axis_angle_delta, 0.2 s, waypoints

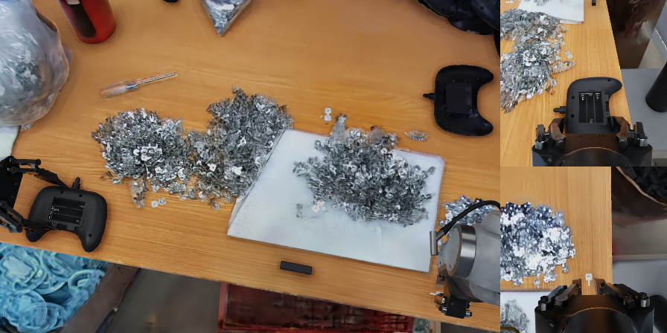R 343 -296 11, 1 -1 -100, -100 1 -1, 17. L 368 295 10, 1 -65 -76, -100 -1 0, 67. Camera 164 -43 1038, 30 5 -95, 18 -98 0

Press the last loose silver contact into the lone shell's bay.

right position: -0.3 0.1 0.0; rotation: 0.00 0.37 -0.93 0.5; gripper: 1.9
left position: 0.0 0.0 -0.1; rotation: 0.56 0.08 0.82 0.3; gripper: 6.0
